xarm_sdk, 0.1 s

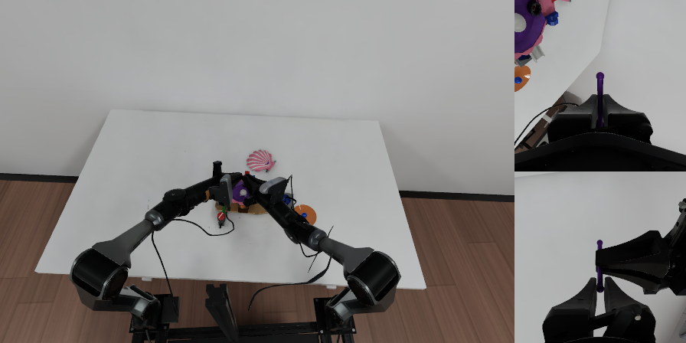R 340 -8 298, 75 66 1, -63 71 32, 7. L 357 25 284, 62 -71 -32, 55 11 83, 5. Camera -156 -22 1053, 57 -2 -82, 1 -100 3
right.set_servo_cartesian([339.6, -8.5, 298.5, 87.5, 71.4, 129.0])
right.set_gripper_position(63)
left.set_servo_cartesian([357.3, 25.3, 283.7, 111.2, 27.3, 51.3])
left.set_gripper_position(46)

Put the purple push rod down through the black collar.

right.set_servo_cartesian([339.6, -8.5, 298.5, 87.6, 71.3, 129.1])
right.set_gripper_position(31)
left.set_servo_cartesian([357.4, 26.5, 283.9, 111.3, 27.3, 51.6])
left.set_gripper_position(156)
